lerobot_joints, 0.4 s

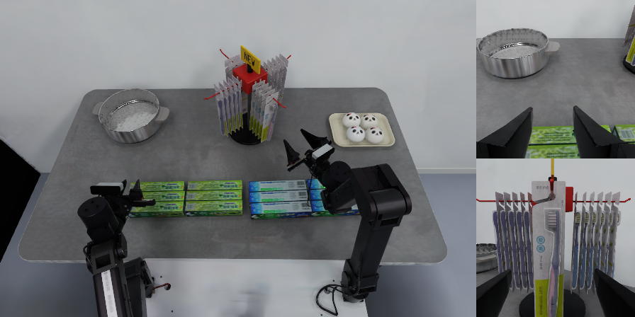R joints 11 108 32 91 -25 6, 423 -150 187, 79 58 20, 59 -80 -1, 69. L joints 22 21 28 -27 21 7, 236 329 208, 94 0 -35, 1 -100 0, 34. Camera -153 3 918, 56 3 -83, 2 -100 -2
{"right_j1.pos": 11.1, "right_j2.pos": 108.5, "right_j3.pos": 32.1, "right_j4.pos": 91.0, "right_j5.pos": -25.3, "right_j6.pos": 6.3, "right_grip.pos": 75, "left_j1.pos": 22.4, "left_j2.pos": 20.7, "left_j3.pos": 27.9, "left_j4.pos": -26.8, "left_j5.pos": 20.8, "left_j6.pos": 7.1, "left_grip.pos": 36}

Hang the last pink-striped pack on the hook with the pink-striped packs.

{"right_j1.pos": 9.9, "right_j2.pos": 106.7, "right_j3.pos": 29.3, "right_j4.pos": 92.6, "right_j5.pos": -26.9, "right_j6.pos": 6.6, "right_grip.pos": 76, "left_j1.pos": 22.4, "left_j2.pos": 20.7, "left_j3.pos": 27.9, "left_j4.pos": -26.8, "left_j5.pos": 20.8, "left_j6.pos": 7.1, "left_grip.pos": 37}
